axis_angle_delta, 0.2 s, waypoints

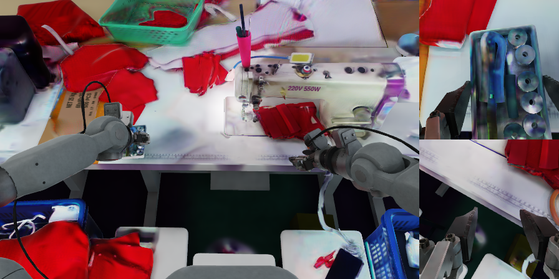R 545 -207 122, 53 31 -79, 50 -86 0, 47. L 642 285 47, 49 3 -87, 6 -100 0, 72. Camera 14 12 990, 56 3 -83, 2 -100 -2

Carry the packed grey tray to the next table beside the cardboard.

right rotation: 0.01 -0.41 0.91 0.1; gripper: 4.6
left position: 0.2 3.0 0.5; rotation: -0.04 -0.06 1.00 2.5; gripper: 5.5
